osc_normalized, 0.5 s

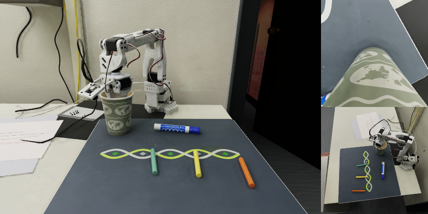R 175 -67 65, 2 2 -100, -42 -91 -2, 11. Camera 662 124 266, -92 -17 -35, -19 98 1

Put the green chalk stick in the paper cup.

[0.004, 0.001, -0.003, 0.006, 0.014, 0.004, 0.55]
